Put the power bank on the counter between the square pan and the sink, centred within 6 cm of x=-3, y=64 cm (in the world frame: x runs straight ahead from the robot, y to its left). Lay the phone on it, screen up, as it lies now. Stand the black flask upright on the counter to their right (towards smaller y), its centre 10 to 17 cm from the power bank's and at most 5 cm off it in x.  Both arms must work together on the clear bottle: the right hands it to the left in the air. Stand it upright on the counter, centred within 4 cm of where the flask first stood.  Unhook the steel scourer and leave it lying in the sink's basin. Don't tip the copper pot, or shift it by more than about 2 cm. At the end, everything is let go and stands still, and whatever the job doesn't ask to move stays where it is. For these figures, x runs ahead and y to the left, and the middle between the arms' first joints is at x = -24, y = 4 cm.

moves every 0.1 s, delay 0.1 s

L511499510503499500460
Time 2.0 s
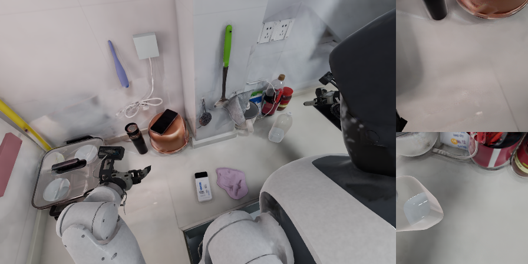C553 R643647419446558560575500567121e679653314 L438643321502557582600499498121e480650220

L521499520507499500460
L528499525509499500469e515507494
L528499525509499500489e514505493
L529503523507499501500
L529501524508499500500
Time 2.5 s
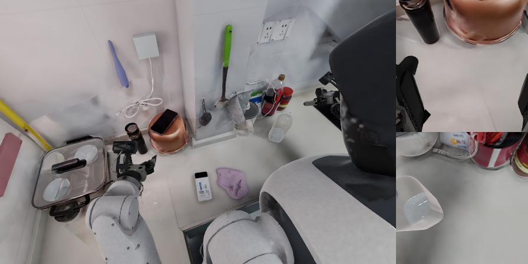C553 R643647419446558560575500567121e679653314 L448642331499547589600500502079e486654220

L530498525508499500500
L529499524508499500500
L531499524508500500500
L531499523507499500500
L532499522507499500500
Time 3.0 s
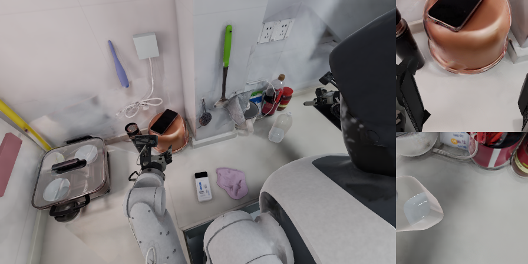C553 R643647419446558560575500567121e679653314 L461642342495534594600501505079e496661223

L533499522507499500500
L533500521506499500500
L533499521506499500500
L534500520506499499500
L535500519505499499500
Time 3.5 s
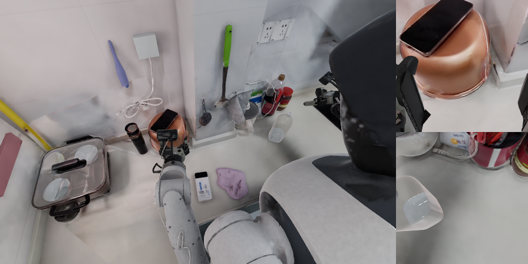C553 R643647419446558560575500567121e679653314 L476642353491524597600501509079e506665227

L535501518504499500500
L535500518505499500500
L536500517504499499500
L536502516503499499500
L523500510
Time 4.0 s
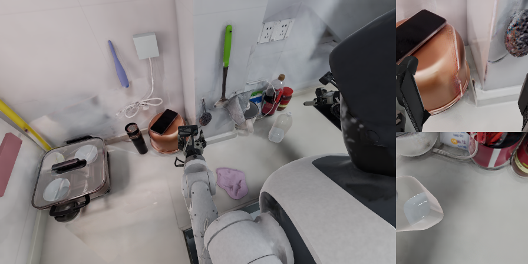C553 R643647419446558560575500567121e679653314 L492642361487517598599501513079e514667230

L520501509502500500500
L519501510503499500500
L523501511
L513501506
L510500505501499500500
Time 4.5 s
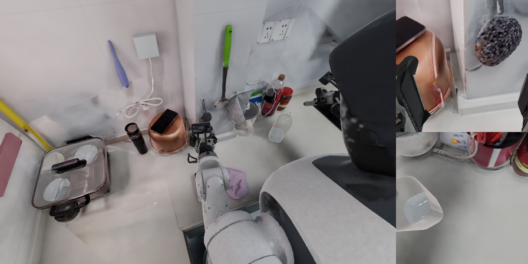C553 R643647419446558560575500567121e679653314 L502643366486513598599500514079e519668232

L510501505
L513500506
L509499505501500500500
L507500504
L506500503501499500500
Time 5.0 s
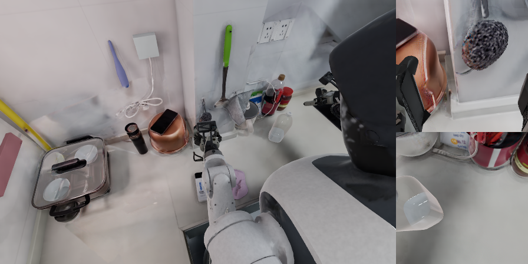C553 R643647419446558560575500567121e679653314 L506643368485512598599500515079e521668234

L506500503
L506500503
L505500503
L504499502
L503499501
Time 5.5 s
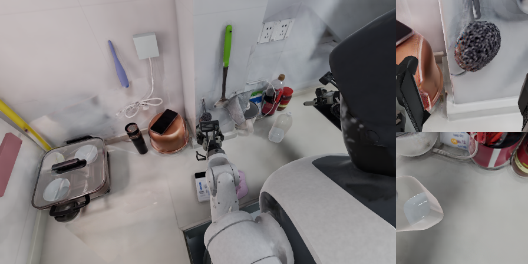C553 R643647419446558560575500567121e679653314 L509643369484511598599500516079e522668235

hold
hold
hold
L500507510501497500500
L501515520501493500500
L504519525500493500500
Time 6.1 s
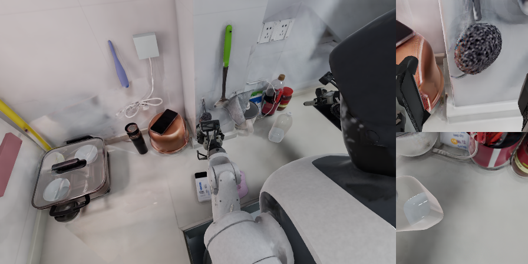C553 R643647419446558560575500567121e679653314 L509645371480510597598500520079e523669237

L504516526500493500500
L502509516500496500500
L501505515
L498505517500498500500
L497505518
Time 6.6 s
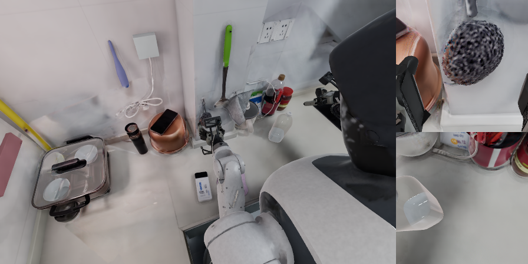C553 R643647419446558560575500567121e679653314 L509651381472511595596500528079e527670245

L499502511
L497501509
L496501509e491501509
L496500509e490501509
L497500507
